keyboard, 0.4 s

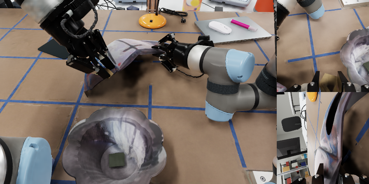R 60 394 572, -62 34 71, 13 93 -34, 22. L -81 311 364, 59 79 -16, -25 0 -97, 30. Camera 481, -1 73 68, 100 1 0

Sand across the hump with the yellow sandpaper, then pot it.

R> a1 r2 w1 x21 L> d12 s63 i2 e28 j7 x30
